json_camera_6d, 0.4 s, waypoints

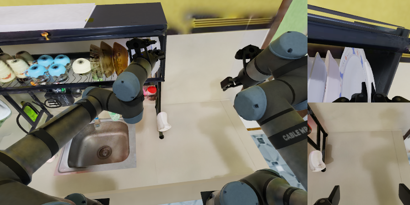R 345 -61 704, 0 27 96, 100 -7 2, 88. L 3 -225 701, 28 -60 75, 94 2 -33, 7. Camera 1261, -3 -67 -74
{"right": {"position": [0.345, -0.061, 0.704], "rotation": [-0.075, -0.961, 0.266, 0.997, -0.074, 0.016], "gripper": 0.088}, "left": {"position": [0.003, -0.225, 0.701], "rotation": [-0.185, -0.799, -0.572, 0.942, 0.021, -0.334], "gripper": 0.007}}

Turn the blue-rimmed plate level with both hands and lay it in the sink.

{"right": {"position": [0.339, -0.063, 0.702], "rotation": [-0.055, -0.947, 0.317, 0.998, -0.055, 0.009], "gripper": 0.088}, "left": {"position": [0.011, -0.136, 0.623], "rotation": [-0.180, -0.782, -0.597, 0.942, 0.038, -0.334], "gripper": 0.000}}
